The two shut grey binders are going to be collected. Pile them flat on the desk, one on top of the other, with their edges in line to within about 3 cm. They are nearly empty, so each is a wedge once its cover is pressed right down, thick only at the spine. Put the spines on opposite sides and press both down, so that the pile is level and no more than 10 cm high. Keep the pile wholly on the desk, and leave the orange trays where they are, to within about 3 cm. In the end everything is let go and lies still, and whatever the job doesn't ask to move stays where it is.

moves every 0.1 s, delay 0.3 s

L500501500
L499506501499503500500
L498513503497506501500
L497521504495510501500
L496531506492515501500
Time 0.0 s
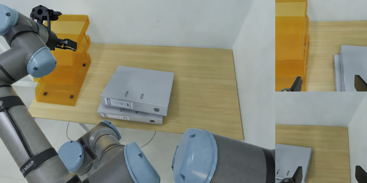C559 R555571373503589545599502490088 L413641389506587550599501486087

L496540506490519500500
L496548506489524500500
L496556506488528499500
L497562504487531498500
L499567502487535497500
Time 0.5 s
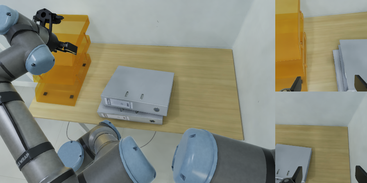C559 R555571373503589545599502490088 L411649391512590542596500473087

L501570500487537495500
L504573497488540493500
L506574493489542491500
L509574490490543489500
L511573486491543486500
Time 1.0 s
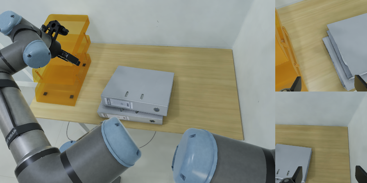C559 R555571373503589545599502490088 L411668392526594523581492442087

L514571483493543484500
L516568480494542482500
L517563478496540480500
L518559476497538479500
L519553475498536478500
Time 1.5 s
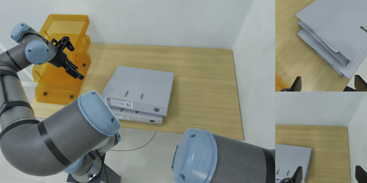C559 R555571373503589545599502490088 L414690388543590499546477414087

L519548475499533478500
L519542475500530479500
L517536476501526480500
L516530478501522481500
L514525481501518483500
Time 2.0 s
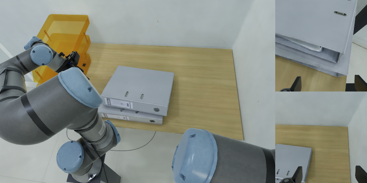C559 R555571373503589545599502490088 L420708381558578476502469405087

L511519485501514486500
L508514489501510490500
L505509493500507494500
L503505495500504496500
L502503497
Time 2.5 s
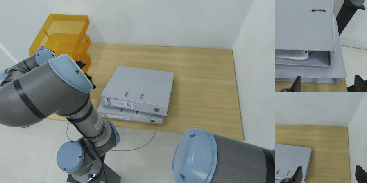C559 R555571373503589545599502490088 L423715376564569466481471406087

L501501498
hold
hold
hold
hold
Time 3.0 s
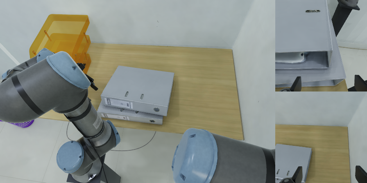C559 R555571373503589545599502490088 L424716375565567464477472407087

L505502498500500500460
L510504495500500500460
L511504495500500500460
L514505494
L515505494500500501464
L516506494500499501480
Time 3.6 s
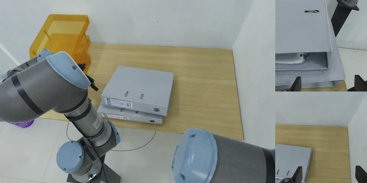C559 R555571373503589545599502490088 L425717374565566463476472407072

L516505494500499501489
L513505495500499500489
L512504495
L511504495
L511504495
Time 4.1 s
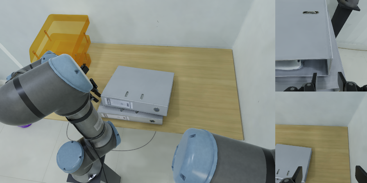C559 R555571373503589545599502490088 L430718372565566463477472407036

L510503496
L510503496
L509503497
L508502497
L507502498
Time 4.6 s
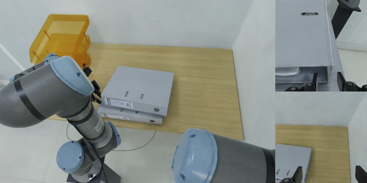C559 R555571373503589545599502490088 L433720370566566464477472407036

L506502498
L506502498
L505501498
L505501499
L505501499
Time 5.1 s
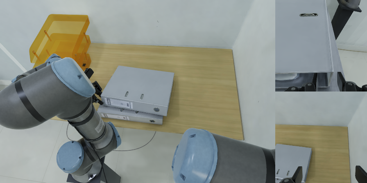C559 R555571373503589545599502490088 L435720369566566464477472407036

L504501499
L504501499
L504501499
L504501499
L504501499
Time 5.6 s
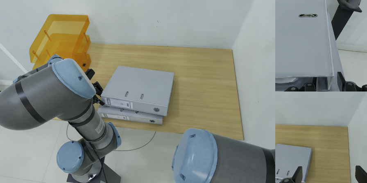C559 R555571373503589545599502490088 L436721368566566464477472407036

L504501499
L504501499
L504501499
L504501499
L503501499
